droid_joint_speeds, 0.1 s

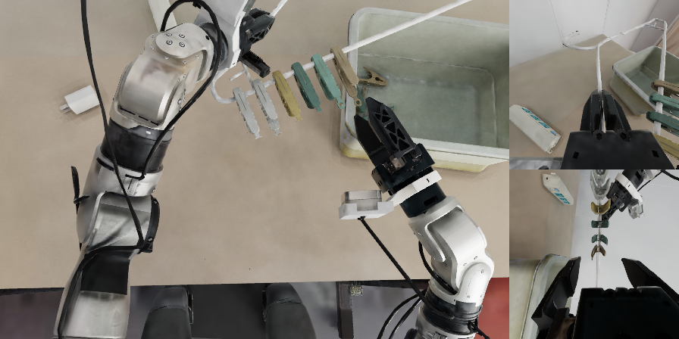R joints -22 -33 -19 -14 -42 -35 35, 353 -131 212, 84 54 -3, -5 13 99, 64. L joints -92 16 -14 46 -27 60 -20, 475 0 212, 68 -55 -48, -59 -80 7, 6. Camera 151 12 701, 24 -2 -97, 7 -100 4

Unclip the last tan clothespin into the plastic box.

[-0.48, 0.11, 0.30, 0.44, -0.34, 0.09, -0.16, 0.22, 0.00, 0.00, 0.00, 0.00, 0.00, 0.00, 0.00, 1.00]
